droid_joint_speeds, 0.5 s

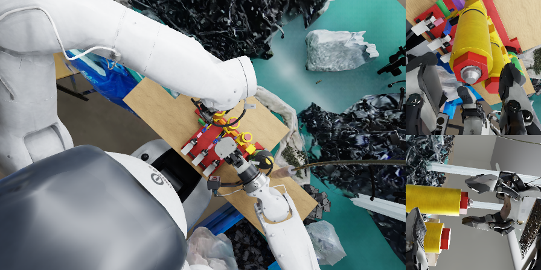R joints 20 -23 -47 -122 -118 35 -18, 306 -41 342, 12 99 1, -17 1 99, 99. L joints -49 -77 33 -96 173 49 50, 376 27 342, 4 0 -100, 87 -49 3, 58. Camera 241 -31 985, 6 6 -100, 69 -73 0

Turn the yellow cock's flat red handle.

[0.02, 0.41, -0.16, -0.15, 0.11, -0.12, -0.11, 0.80, -0.07, 0.07, -0.09, 0.05, -0.21, 0.08, 0.20, 0.51]
